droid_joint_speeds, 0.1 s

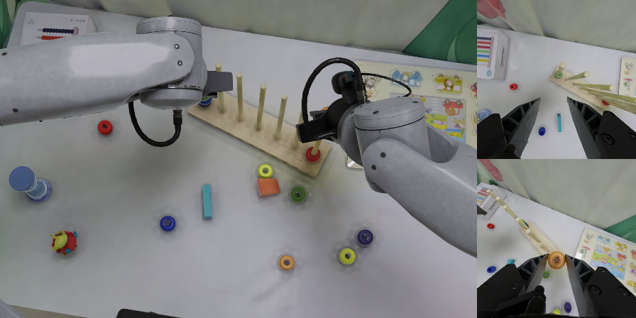R joints -13 -27 6 -123 125 43 -52, 424 -126 236, 46 21 -86, 41 -91 0, 27. L joints -7 -52 15 -106 -165 9 75, 429 96 211, 25 5 -97, 19 -98 0, 43. Camera 81 -39 1092, 28 4 -96, 16 -99 0

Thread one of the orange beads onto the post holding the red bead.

[0.15, 0.01, -0.24, 0.00, -0.08, -0.09, 0.09, 1.00, 0.00, 0.00, 0.00, 0.00, 0.00, 0.00, 0.00, 0.44]
